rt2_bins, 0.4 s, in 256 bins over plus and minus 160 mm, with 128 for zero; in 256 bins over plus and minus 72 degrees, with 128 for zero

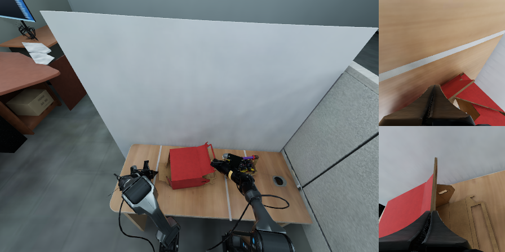R 336 -51 186, 74 49 -46, 18 -80 -57, 2. L 306 294 47, 61 -44 -66, 78 19 60, 0. Camera -120 79 924, 69 3 -72, 8 -100 3

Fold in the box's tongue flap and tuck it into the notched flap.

0 129 128 128 128 128 127 255 132 104 127 124 124 126 255
